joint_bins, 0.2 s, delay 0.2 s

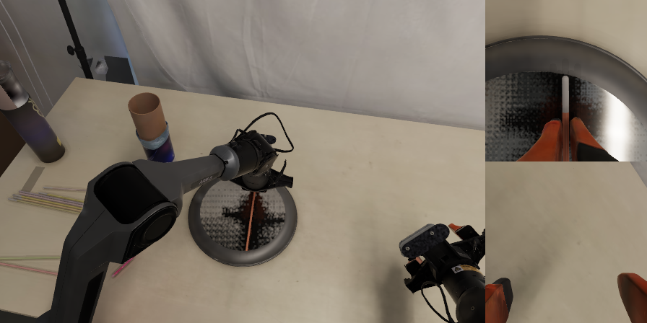R joints 1 79 -17 22 -14 -69, 305 -301 105, 76 -7 -64, 47 -63 62, 80. L joints -35 125 -89 10 47 -43, 409 68 41, 28 2 -96, 5 -100 -1, 3. Camera -24 16 725, 59 11 -80, 19 -98 0

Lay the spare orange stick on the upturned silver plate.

129 128 129 128 127 129 204 128 128 128 128 128 128 0
